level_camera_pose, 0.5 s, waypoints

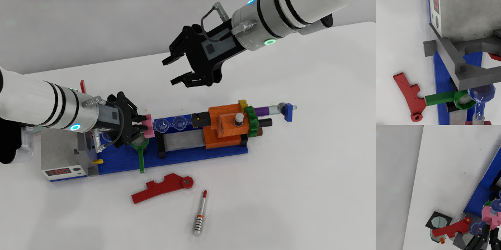R -18 524 363, -67 74 8, 40 45 -80, 25. L -84 648 334, 48 83 29, -15 -26 96, 10. Camera 785, 0 89 46, 100 0 0
R496631341433574508540545420025 L479662334548583529485474596010

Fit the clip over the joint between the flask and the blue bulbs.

R496631341434574509540545420026 L478665334548583529485475596000
